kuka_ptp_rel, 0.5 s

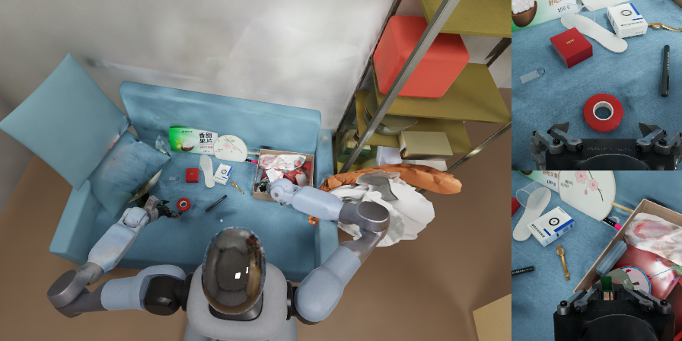R joints 25 50 -74 101 110 -31 38, 573 -50 165, 51 26 -82, 51 -86 5, 15. L joints 73 -21 -20 -97 -49 27 18, 456 387 60, 55 -29 -78, -49 -87 -2, 98. Camera -105 -42 1425, 51 2 -86, 8 -100 2

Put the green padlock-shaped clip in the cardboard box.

R: PTP_REL {A1 2.89, A2 4.25, A3 -3.46, A4 -12.01, A5 0.40, A6 0.83, A7 -6.91}
R: GRIP(0.0)
L: GRIP(97.8)
